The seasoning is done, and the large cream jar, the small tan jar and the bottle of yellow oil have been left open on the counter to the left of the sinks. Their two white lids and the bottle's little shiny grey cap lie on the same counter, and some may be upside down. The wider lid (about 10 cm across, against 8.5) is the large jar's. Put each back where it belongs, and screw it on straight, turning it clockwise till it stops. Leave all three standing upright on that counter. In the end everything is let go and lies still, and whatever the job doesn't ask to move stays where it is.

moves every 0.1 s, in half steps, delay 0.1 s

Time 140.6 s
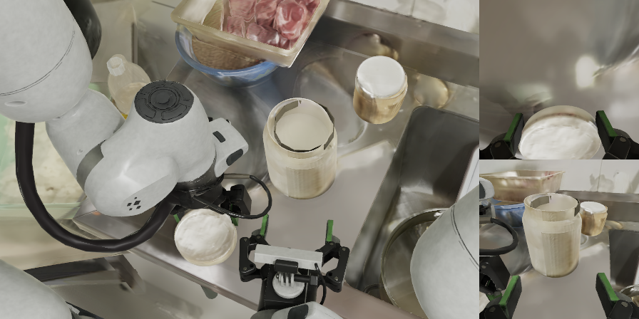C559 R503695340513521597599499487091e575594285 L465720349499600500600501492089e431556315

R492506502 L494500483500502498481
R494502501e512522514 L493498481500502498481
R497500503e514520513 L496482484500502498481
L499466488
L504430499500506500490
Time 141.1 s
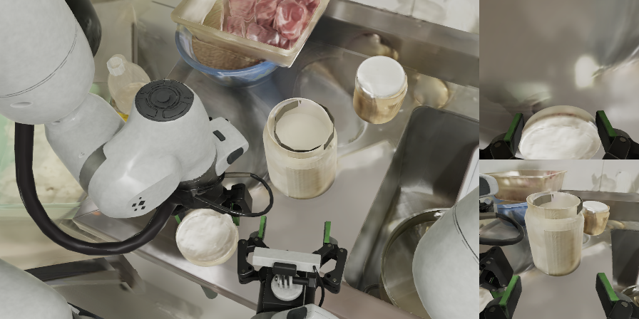C559 R502696340512521597599499488091e576596287 L466720348500600499600500494089e430555313

L500396518504508501490
R498496500 L502354534507500502490
R496496501 L504324542511492501490
R498496500 L505306538510482500490
Re505510505 L505302530510474500490
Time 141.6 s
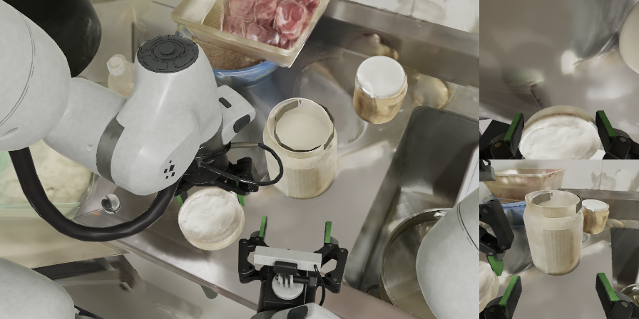C559 R503697340512522597599500487091e578598287 L470701351499600496600500498089e424552291

Re506512507 L528320536508464500490
L551342549508456500490
R502504500 L589398566504454499490
R502506500 L614450583502454501490
L619496590499460502490
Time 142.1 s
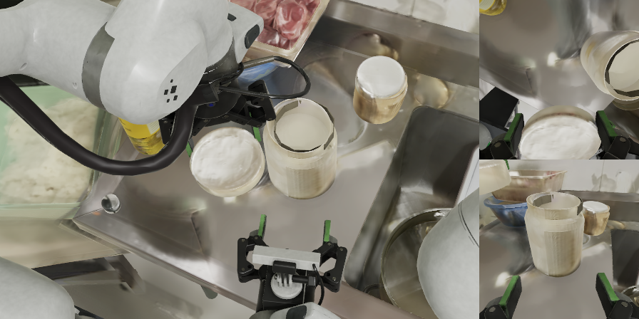C559 R502696340512521597599499488091e578598288 L481670357502600501598498522089e416554269

L618524592495466505490
L605534589493472504490
L593534584494476501490
L571526571496482501490
Re505508505 L552518561498488500490
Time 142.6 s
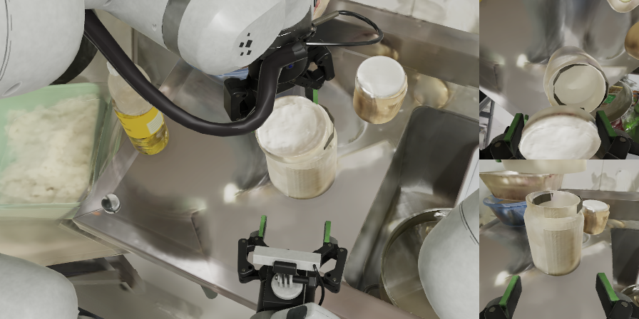C559 R502696340512521597599499488091e579599288 L500670367500600500591500542089e426552288

R499500513e508510506 L530510546502494500490
R501504527 L513506536
R501508545 L501504529
R499510560 L496502526
R494514557 L496502526
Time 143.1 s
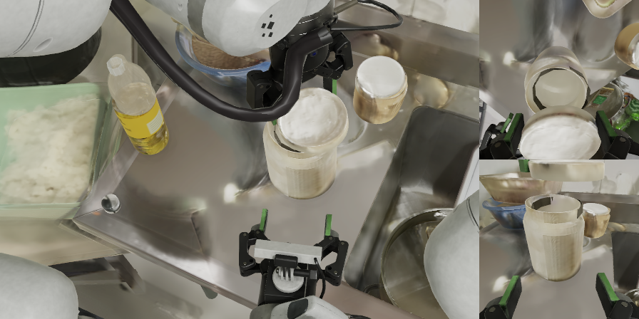C559 R503696343512520597599499487091e580600289 L506672371501600497589500546089e429552298

R492516551 L494502526
R492516533 L495504522
R490514519 L500504515
R490512511 L502504508
R492512508 L505504503
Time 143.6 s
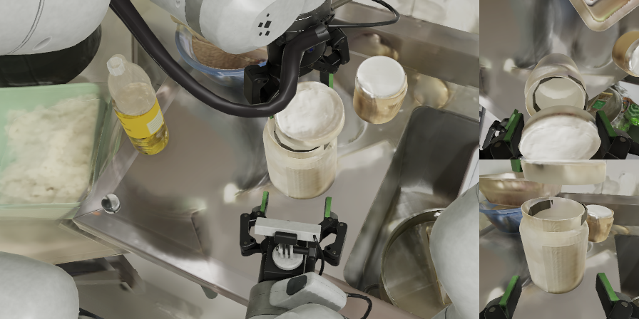C559 R503696350513521597599500487091e582602290 L505672374500600500589500546089e429552298

R494508508 L504502501
R493504506
R494502501
R494498500
hold
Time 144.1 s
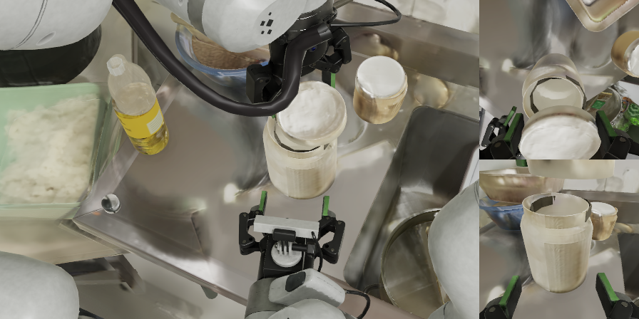C559 R502698351512522597599499488091e582602290 L506672374500600500589500545089e430552299

hold
R504498501
R506498500
R504498501
R504498499
R504498499
R504498499
R504498499
R504498499
R504498499
R504498499
R504498499
R504498499
R504498499
R502498500
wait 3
R502498508 L493508506
R503500520 L491514513500502500490
R504500534 L487524522
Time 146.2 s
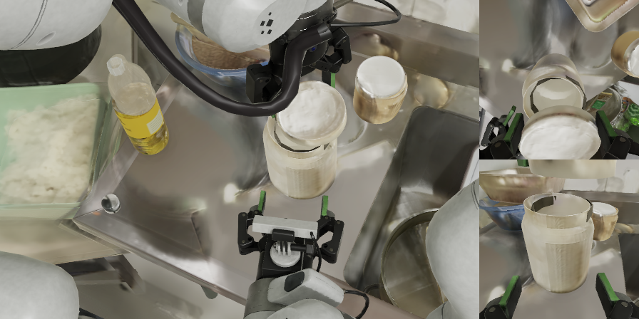C559 R502698351512521597599499487091e581602290 L506672374500600500589500545089e430553300

R503502545 L486534526498504500490
R500504541 L489534523
R495504538 L494536518
R492504535e491498498 L499534513
R491504531e489498499 L502530510
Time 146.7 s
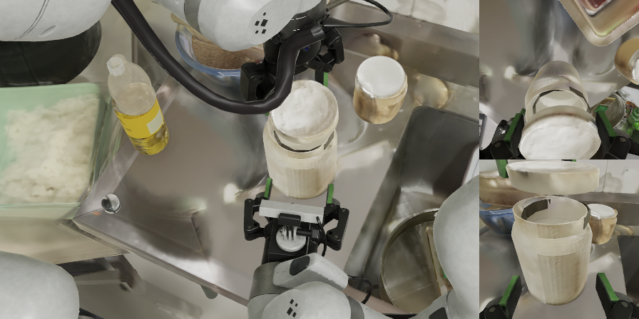C559 R505698357514522597599500486091e583602290 L503675377499600500589501545089e430553302

R489502530 L502526508
R487500524 L500522508
R485500522 L500524508
R485502522 L500526508
R485502524 L500528506
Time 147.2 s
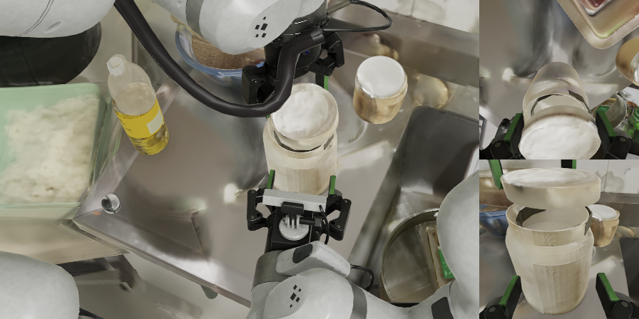C559 R506699360514522596599500485091e583601290 L503678377499600500590501544089e430553305

R484502520 L500526506
R483502515e483500498 L499522504
R484502510e483500498 L499518504
R484500508 L497516505
R484500508 L497514505
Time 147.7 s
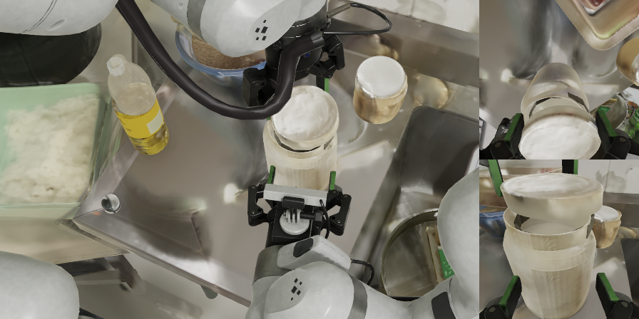C559 R506699362514522597599500486091e582601290 L504679378499600500590501543089e430554306

R484500508 L497514505
R487500505 L497514503
R491500504 L499512502
R495500503 L498506500
hold
